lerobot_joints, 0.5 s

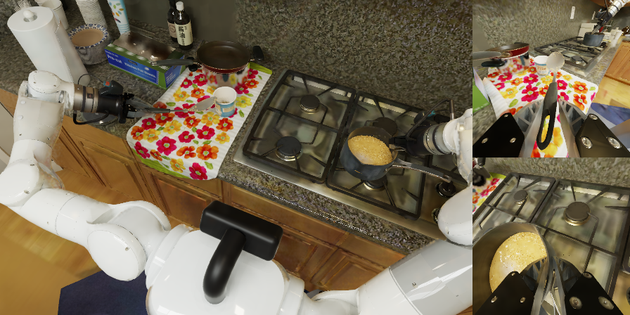R joints 47 -63 -85 -66 126 33 43, 600 -269 139, 39 36 -85, 45 -88 -16, 6. L joints -61 7 54 -58 -52 6 -85, 421 487 129, 59 -65 -48, -74 -67 -1, 25. Camera -99 -67 886, 51 24 -83, 42 -91 0
{"right_j1.pos": 46.7, "right_j2.pos": -62.9, "right_j3.pos": -84.9, "right_j4.pos": -66.2, "right_j5.pos": 126.4, "right_j6.pos": 33.2, "right_j7.pos": 43.1, "right_grip.pos": 6, "left_j1.pos": -61.0, "left_j2.pos": 7.2, "left_j3.pos": 54.2, "left_j4.pos": -58.4, "left_j5.pos": -51.7, "left_j6.pos": 6.1, "left_j7.pos": -84.5, "left_grip.pos": 29}

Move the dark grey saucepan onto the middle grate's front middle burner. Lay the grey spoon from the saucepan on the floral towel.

{"right_j1.pos": 47.5, "right_j2.pos": -59.1, "right_j3.pos": -87.3, "right_j4.pos": -65.7, "right_j5.pos": 124.4, "right_j6.pos": 31.7, "right_j7.pos": 44.9, "right_grip.pos": 0, "left_j1.pos": -60.4, "left_j2.pos": 5.4, "left_j3.pos": 64.6, "left_j4.pos": -53.7, "left_j5.pos": -59.4, "left_j6.pos": -1.4, "left_j7.pos": -81.1, "left_grip.pos": 0}
